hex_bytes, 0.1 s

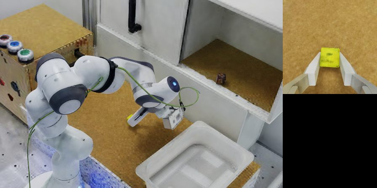R 33 1244 1309, -45 85 28, 54 0 84, 37. Camera 1284, 4 64 77, 100 -6 0

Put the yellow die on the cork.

7F3801812800800800FFF
